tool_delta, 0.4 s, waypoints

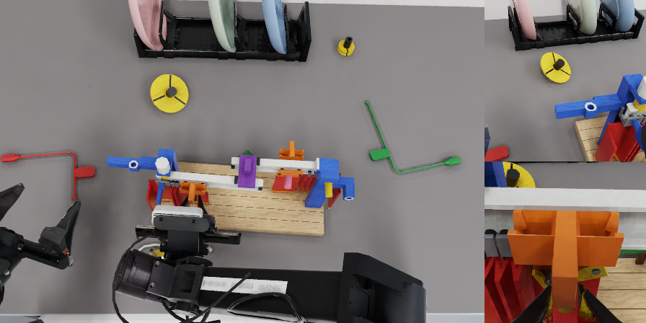R -51 738 261, 5 40 91, 100 1 -6, 15. L -242 579 204, 32 39 86, 95 -10 -31, 85. Camera 853, 4 91 42, 100 -4 0

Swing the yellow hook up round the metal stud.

R502500500500500500485 L500500500500500500501
